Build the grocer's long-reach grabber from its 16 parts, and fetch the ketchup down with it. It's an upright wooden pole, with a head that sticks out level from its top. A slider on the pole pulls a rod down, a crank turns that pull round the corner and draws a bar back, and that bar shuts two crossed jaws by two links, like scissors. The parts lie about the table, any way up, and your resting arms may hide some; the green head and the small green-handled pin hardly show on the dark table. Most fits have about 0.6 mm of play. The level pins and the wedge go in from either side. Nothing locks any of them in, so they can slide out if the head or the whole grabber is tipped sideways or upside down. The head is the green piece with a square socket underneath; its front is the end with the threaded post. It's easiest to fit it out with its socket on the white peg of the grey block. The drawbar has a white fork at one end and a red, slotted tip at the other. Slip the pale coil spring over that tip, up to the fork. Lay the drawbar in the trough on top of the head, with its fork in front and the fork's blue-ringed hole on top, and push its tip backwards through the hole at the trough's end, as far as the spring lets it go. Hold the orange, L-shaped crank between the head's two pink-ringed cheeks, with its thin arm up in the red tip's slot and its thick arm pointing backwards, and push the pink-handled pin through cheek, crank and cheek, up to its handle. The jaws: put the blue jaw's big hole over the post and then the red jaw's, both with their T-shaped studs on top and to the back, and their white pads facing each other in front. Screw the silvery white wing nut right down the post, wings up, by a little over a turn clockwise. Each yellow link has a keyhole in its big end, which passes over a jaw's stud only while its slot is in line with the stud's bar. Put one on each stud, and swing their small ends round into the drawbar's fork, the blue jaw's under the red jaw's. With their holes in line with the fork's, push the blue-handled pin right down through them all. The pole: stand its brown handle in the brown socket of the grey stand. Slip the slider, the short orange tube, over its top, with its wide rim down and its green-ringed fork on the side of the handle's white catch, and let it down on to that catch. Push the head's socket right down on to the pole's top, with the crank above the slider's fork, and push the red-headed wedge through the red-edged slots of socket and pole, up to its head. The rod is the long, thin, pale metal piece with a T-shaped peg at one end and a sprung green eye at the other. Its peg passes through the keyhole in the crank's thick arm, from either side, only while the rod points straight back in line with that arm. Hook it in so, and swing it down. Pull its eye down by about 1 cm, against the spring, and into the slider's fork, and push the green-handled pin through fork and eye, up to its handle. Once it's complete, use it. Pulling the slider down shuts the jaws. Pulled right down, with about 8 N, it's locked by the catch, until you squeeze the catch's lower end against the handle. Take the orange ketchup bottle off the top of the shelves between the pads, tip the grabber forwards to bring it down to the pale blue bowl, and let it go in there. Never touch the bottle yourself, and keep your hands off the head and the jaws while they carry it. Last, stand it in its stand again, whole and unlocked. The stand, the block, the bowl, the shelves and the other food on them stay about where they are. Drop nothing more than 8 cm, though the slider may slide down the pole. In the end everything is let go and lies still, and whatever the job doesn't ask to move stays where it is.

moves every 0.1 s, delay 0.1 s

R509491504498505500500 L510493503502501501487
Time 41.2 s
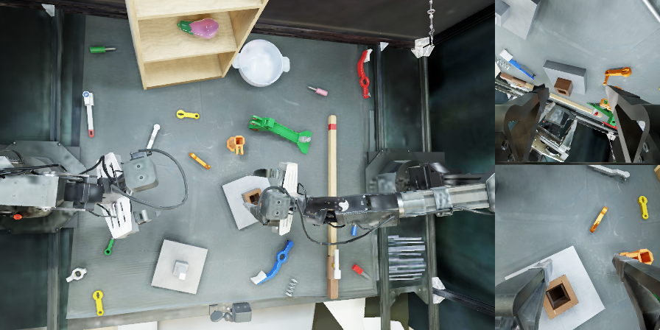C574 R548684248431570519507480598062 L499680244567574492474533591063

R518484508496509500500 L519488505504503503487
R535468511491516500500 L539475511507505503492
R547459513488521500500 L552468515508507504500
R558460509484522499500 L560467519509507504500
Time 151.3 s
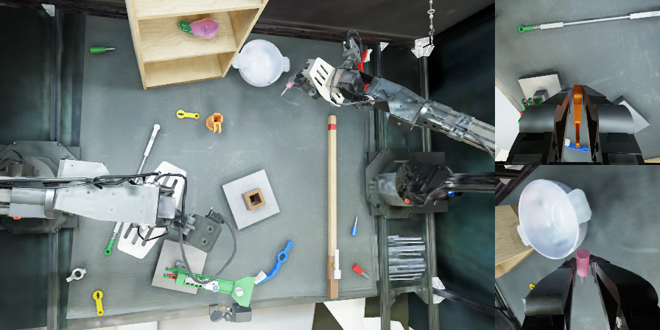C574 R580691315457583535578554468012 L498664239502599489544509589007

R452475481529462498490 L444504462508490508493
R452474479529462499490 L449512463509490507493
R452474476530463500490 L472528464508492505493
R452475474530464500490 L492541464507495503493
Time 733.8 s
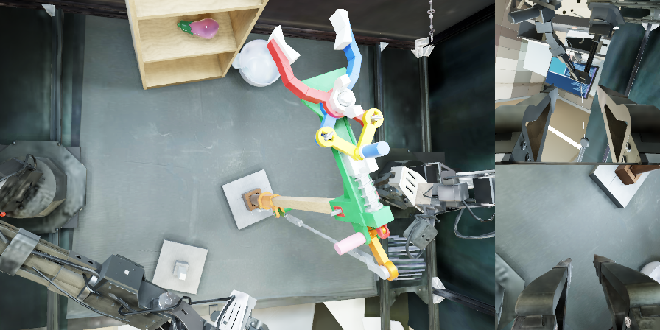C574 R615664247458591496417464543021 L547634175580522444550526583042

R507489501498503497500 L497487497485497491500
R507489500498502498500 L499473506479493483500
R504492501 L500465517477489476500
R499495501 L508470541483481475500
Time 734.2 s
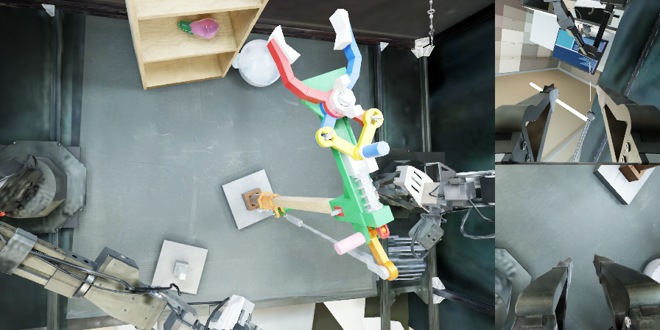C574 R617662247460592495417466545021 L546626175584499445553529580042

R498496501 L512478556487475476500
R498496501 L515490568494470480500
R498496501 L518500574499467484500
R498497501 L520513578504465489500
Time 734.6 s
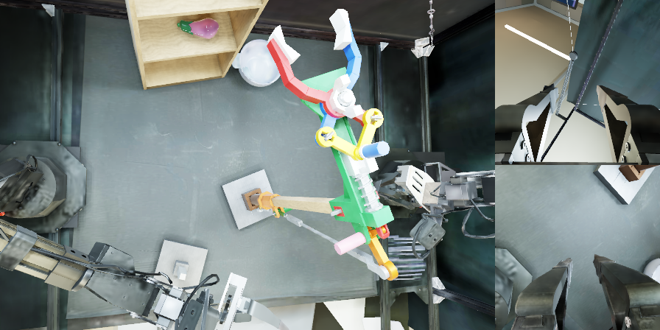C574 R618662247460592495417467545021 L547613189588466467542526587042

R498497501 L519519578507464492500
R498497501 L514523575510464495500
R498497501 L511525572511464497500
R498497501 L506525565510468500500
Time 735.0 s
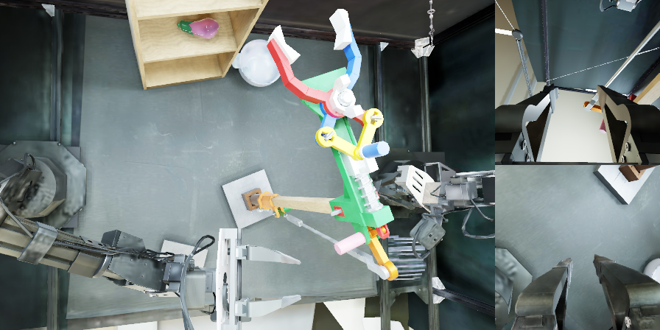C574 R618661247460592495417467545021 L552613218587452506501514599042

R498497501 L502524558509471501500
R498497501 L500522545507477502500
L500521535506482503500
L501519521504489504500
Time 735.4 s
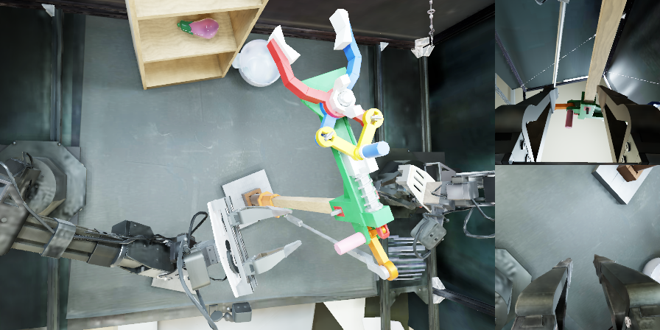C574 R617661247460591495418466545021 L552616234581448526473507596042

L503517513503494504500
L503516507502497504500
L503516506502498504500
L503516506502498504500
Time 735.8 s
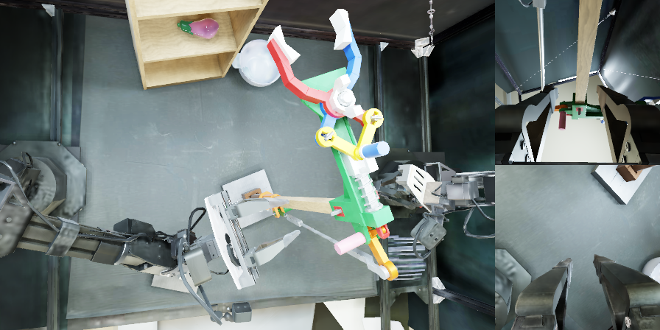C574 R617661247460591495418466546021 L551616238579447531467505594042

L503515506502498504500
L503515506501498504500
L503515506501498504500
L503515505501498504500
L503515505501498504500
L503515506502498504500
L503514505501498504500
L503515505502498504500
L503514506501498504500
L503514505501498504500
L503515505502498504500
L505524509503496506500
L507533514504495508500
L506530514503496508500
L504523511502497506500
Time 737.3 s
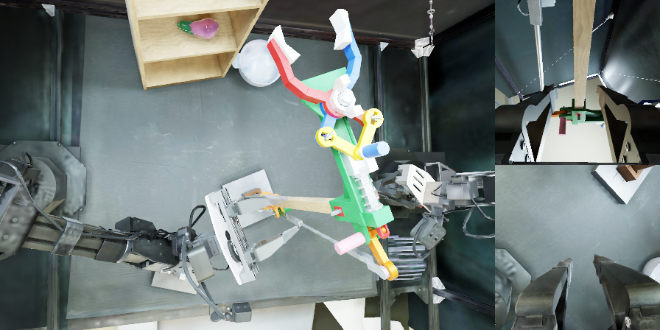C574 R617661247460592495418466546021 L552620240580449532465502594042

L503517507502498504500
L503517505502498504500
L500507501500499502500
L498497497499500499500
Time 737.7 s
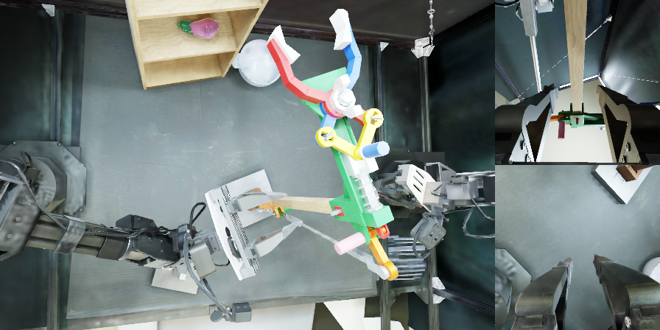C574 R617661247460592495418466546021 L552621240580450532464501593042

L498498497
L499499498
L500502501
L500503502
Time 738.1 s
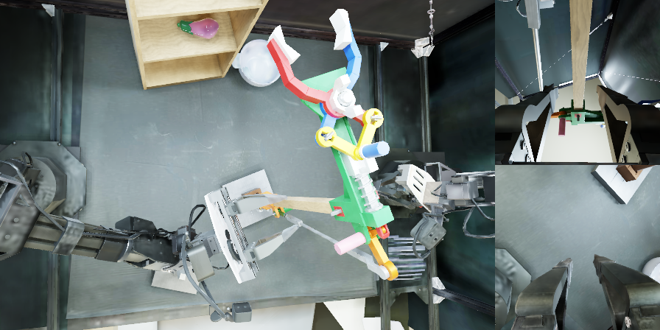C574 R617661247460592495418466546021 L552620240580449532465502594042

L501504502
L501504502
L501504502
L501504502
L500504502
L500504502
L501503501
L500503501
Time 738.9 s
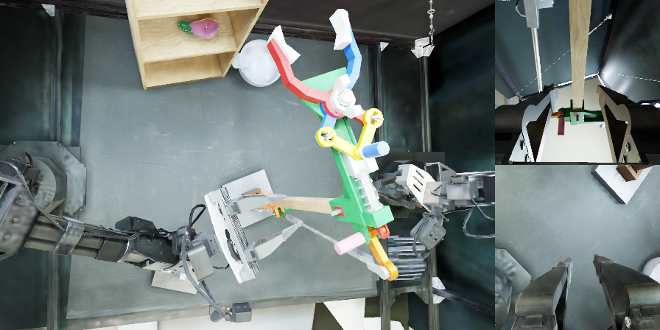C574 R617661247460592495418466546021 L552620240580449532464503593042

L500503501
L501503500
L501503501
L501503500
L501503501
L501503501
L501503501
L501503501
L500503500
L501503501
L504501502
L507499502
L513495505501500502500
L518493508
L521492511
L521491511
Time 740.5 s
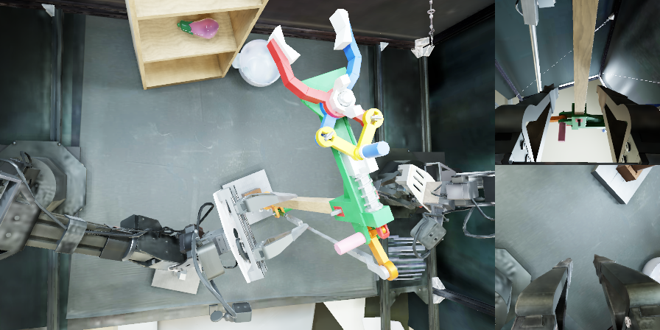C574 R617661247460592495418466546021 L556617241580449531465503594042

L518493509
L515496507
L509499505
L505501503
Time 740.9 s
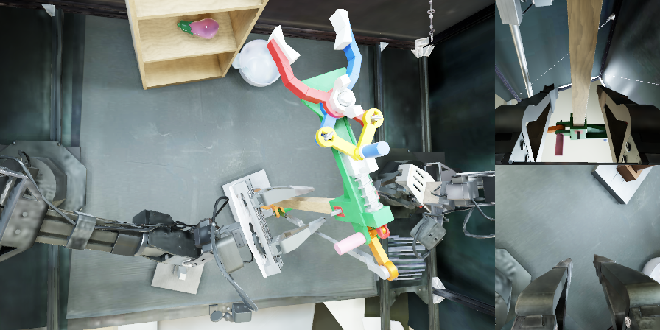C574 R617661247460592495418466546021 L561614243580449531465503594042

L504502503
L503503503
L503504504
L503504504
L502503504
L502503503
L502503503
L502503503
L502503503
L502502503
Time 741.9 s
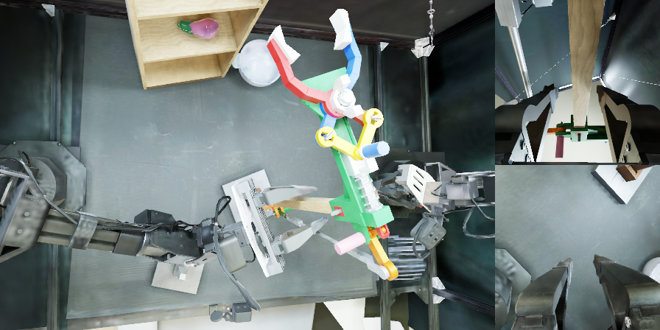C574 R617661247460592495418466546021 L561613243581450531465502594042

L502501502
L501501501
hold
L500500500500500501463
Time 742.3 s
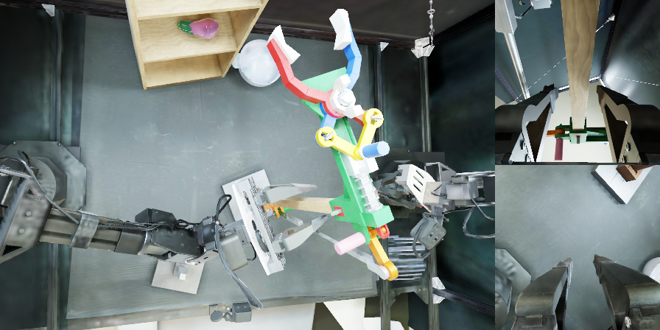C574 R617661247460592495418466546021 L562614244581450532465502593042

L501501500500500501463
L500501500500500500476
L500500500500500500492
L500500500500500500492
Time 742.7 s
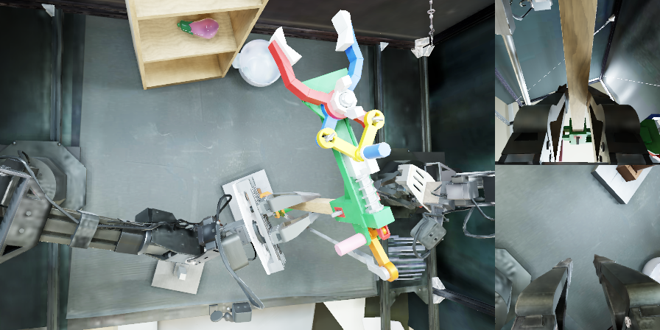C574 R617661247460592495418466546021 L562614244581450531464501593014

L500500499500500500492
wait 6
L501499500
L501498500
L502495499
L502493499501500501490
L502492499
L501491499
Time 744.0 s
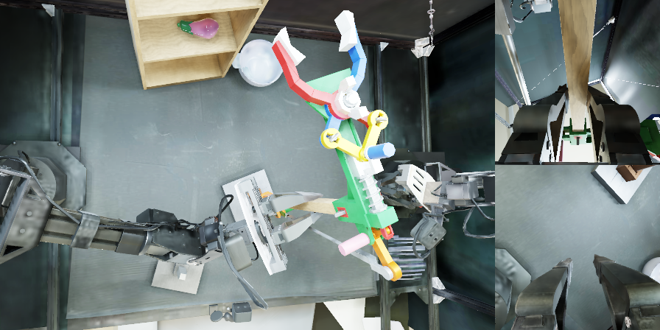C574 R617661247460592495418466546021 L563614244582452532464500593014

L499492499
L498492500
L498492500
L498492500
L498492500
L498492500
L498492500
L498492499
L498492500
L498492501
L498492501
L498492501
L498492500
L498492500
L498492501
L497493500
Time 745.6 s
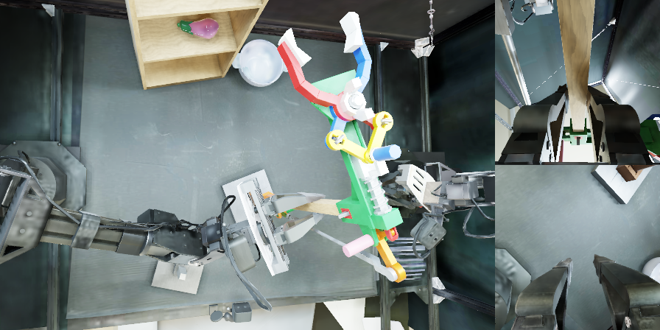C574 R617660247460592495418466546021 L564614243582452531464499593014

L498495500
L498495501
L498495500
L498495501
L498495500
L498496500
L498495500
L498496500
L498496500
L499498500
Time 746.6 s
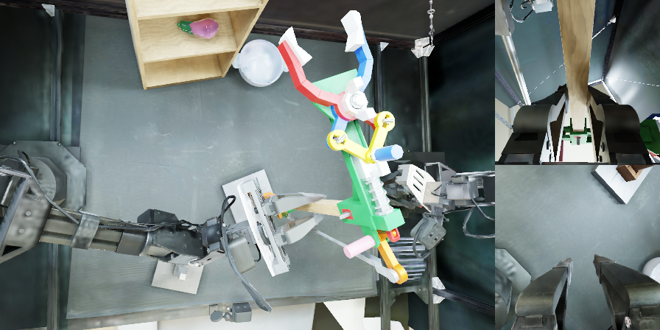C574 R617660247460592495418466546021 L563613243582452531464499593014

hold
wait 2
L499496500
L499492500
L500487501
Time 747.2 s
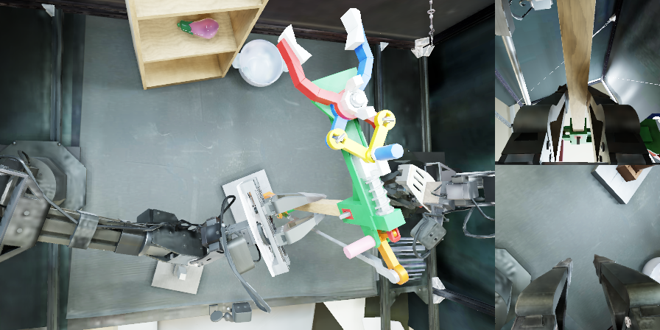C574 R617660247460592495418466546021 L563612243581451531464500593014

L501483500
L501481500
L501481500
L501481500
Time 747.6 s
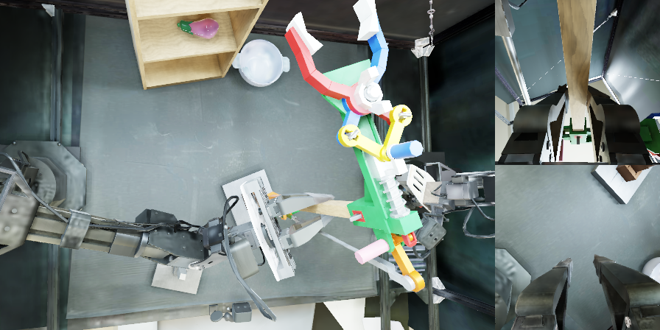C574 R617660247460592495418466546021 L563605243581450531464500593014

L501482500
L501485500
L502490500
L502496499
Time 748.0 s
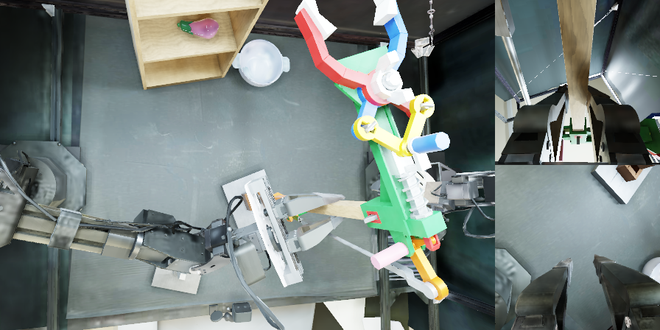C574 R617660247460592495418466546021 L563598243581450531464501593014

L502502499
L502504499
L502504499
L502503499
L502503499
L502503499
L501504499
L501504499
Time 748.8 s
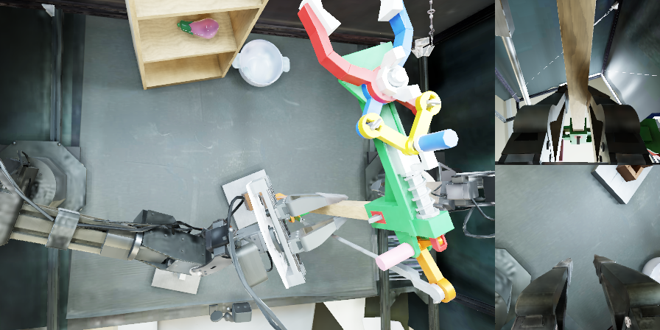C574 R617660247460592495418466546021 L563597243581450531464501593014

L501503499
L501502499
L501502499
L501502499
L501503499
L501502499
L501503499
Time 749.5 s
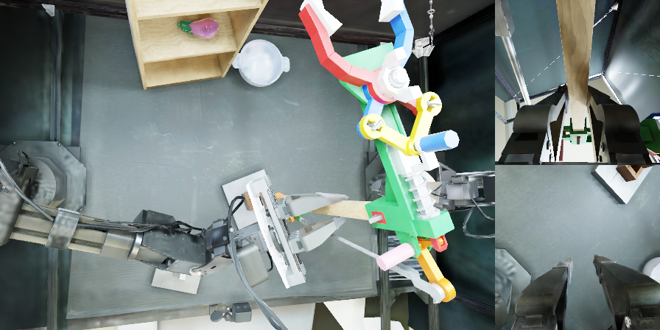C574 R617660247460592495418466546021 L563597244581451531464500593014

hold
R494500502505496496527 L495496505
R489501506510493492526 L490491511500502500490
R479502508518486486515 L478491522500503500490
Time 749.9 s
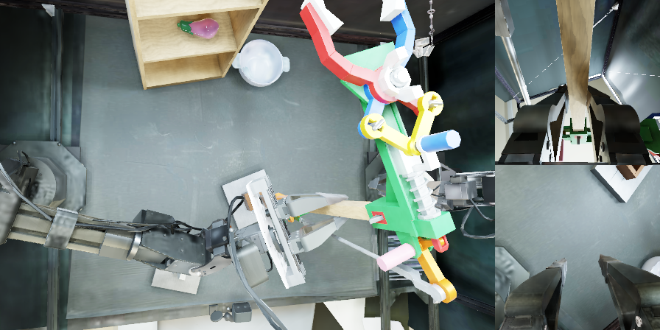C574 R616661248463593498416467543039 L562596244581451531465500594014

R471502510523481482500 L470497532501505501490
R464503508526479480500 L467511538501505501490
R461503507528479480500 L467523537502505502490
R458504504529478480500 L471538532502504503490
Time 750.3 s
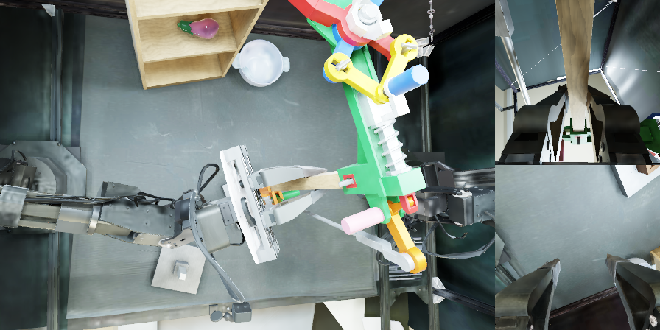C574 R605662251482597518403479515047 L551592254582449526471502596014

R456505501528478481500 L474546528503504503490
R471502500518486488500 L486535516502503503490
R487498500509494496500 L495522508502501503490
R498495501503498500500 L500512501
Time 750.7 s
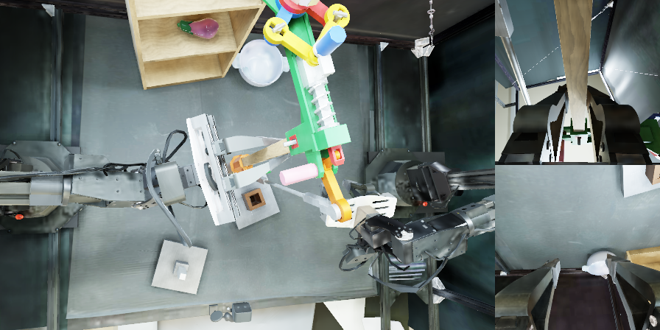C574 R592664251494591541400498491047 L542601262583449522475500597014

R500495501 L501511500
R501495501 L502511501
R500496501 L502511501
R501495500 L502512501
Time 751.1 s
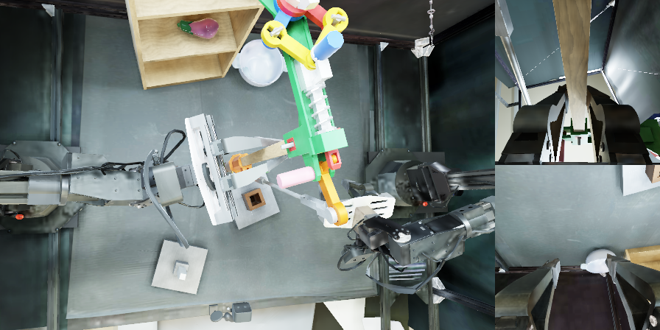C574 R592664251494590543401498490047 L542602262583449520475498597014

R501495501 L502512501
R501495500 L502512501
R501495500 L502511501
R501495500 L503511501
R500496501 L503511501
R501495501 L503511501
R500496500 L503511501
R500496500 L503511501
R501496500 L502510501
R501497500 L502509501
R501496500 L503507501
R501496500 L502505501
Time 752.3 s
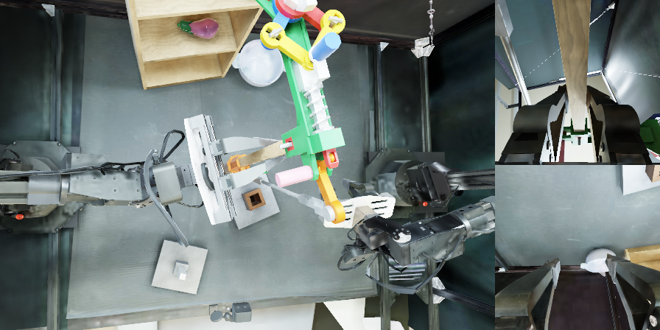C574 R592664251494590543401498490047 L542603262584450520476499597014

R500497500 L502505501
R501496500 L503506501
R501496500 L502505501
R501497500 L502505501
R501497500 L502505501
R501496500 L502505501
R501497500 L502505501
R501496500 L502505501
R501496500 L503506501
R483500498511493495500 L499514505
R465504495521486489500 L495521508500501501490
R453508491529484486500 L496518508
R448508489532484488500 L499512506
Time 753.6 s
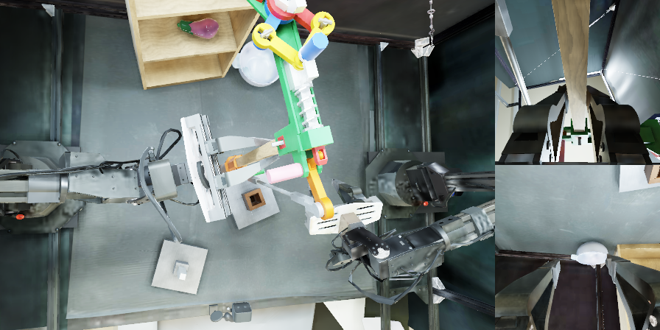C574 R586665251496585552402506483047 L541605262584449520477499597014

R445506491534487493500 L501507503
R443503492535489498500 L502506501
R441495499536493508500 L503506502
R439488504536495515500 L503505502
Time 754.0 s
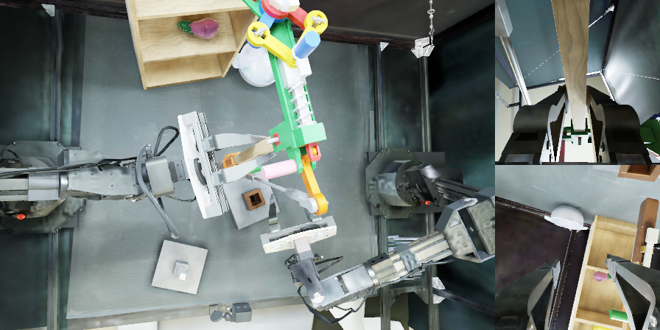C574 R564670247492554584407527474047 L540607263584449519477499597014

R441480508534496523500 L503505502
R446475512531497528500 L502505502
R460475513523498524500 L502505502
R471477512517498519500 L502506502
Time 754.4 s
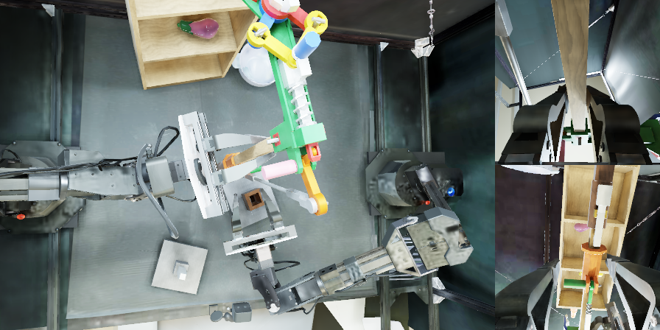C574 R544667248479515597403512477047 L540607263584449519477499597014

R485481507510499512500 L502505502
R494485503505499507500 L502505502
R500486502502500504500 L502505502
R501487502501500503500 L502505502
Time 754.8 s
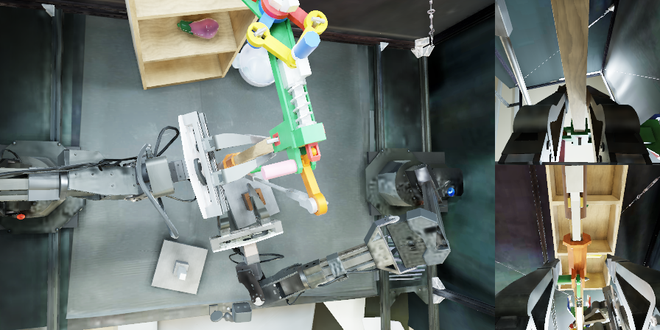C574 R538665250476502597403504476047 L540607263584449519477499597014

R501488502501500503500 L502505502
R501488502 L502505502
R501488502 L502504502
R501488502 L502503502
R501488502
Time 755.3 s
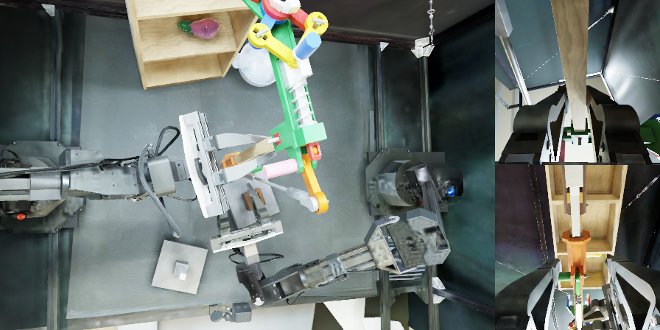C574 R538665250476502597403503476047 L540608264584450520477499597014

R501489502
R502490502
R502491502
R501492502
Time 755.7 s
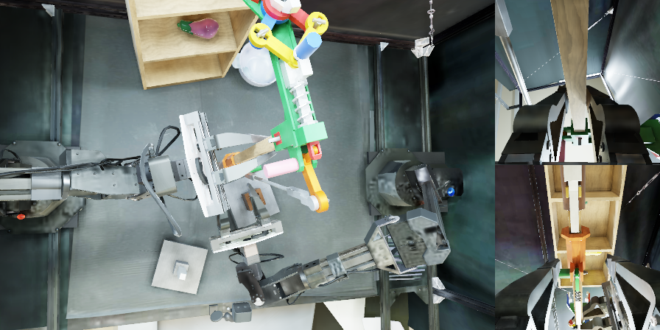C574 R538664250476500597403503476047 L540608264585450520476499597014

R501493502
R501493502
R501493502
R501493502
R501493502
R502494502
R501495501
